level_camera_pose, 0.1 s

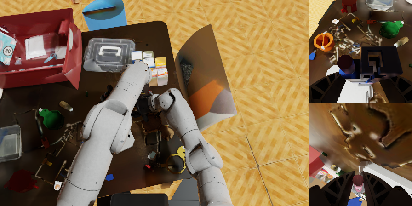R -151 1140 424, -79 61 1, 37 49 -79, 15. L -222 1001 371, -56 78 -27, -44 -1 90, 58. Camera 1194, -1 92 38, 100 1 0
R462785356421561501537549421015 L444750343444578473456499590058

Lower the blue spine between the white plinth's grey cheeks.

R462785356421561501537549421000 L444751343444578473456499590017
